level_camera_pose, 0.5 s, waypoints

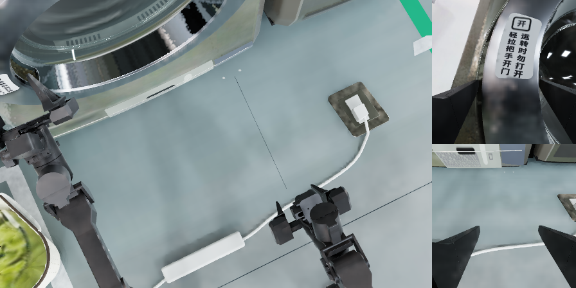R 185 1412 190, -33 66 68, 90 0 44, 86. L -369 1052 334, -40 -47 79, 92 -22 34, 86. Camera 1544, 0 98 22, 100 0 0
R546853298467566568590500544086 L408763334460453579592478534086

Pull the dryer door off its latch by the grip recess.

L408763333459453579591478535063
